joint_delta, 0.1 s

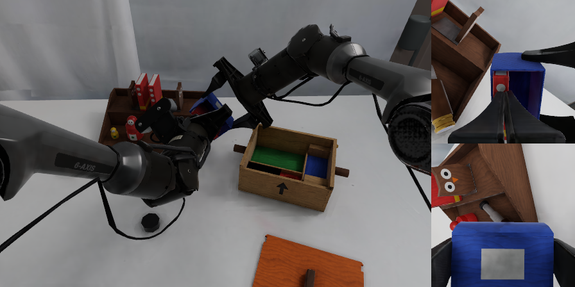R joints 0 141 -122 43 54 21, 531 -13 117, 27 67 -70, -31 -63 -72, 81. L joints -34 124 -68 -49 -43 -13, 481 27 120, 94 -14 -30, 9 -76 64, 0. Camera 16 -10 485, 74 1 -67, 1 -100 -1

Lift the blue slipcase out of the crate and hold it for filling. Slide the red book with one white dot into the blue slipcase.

R502502496498504503459 L501503498497503506500
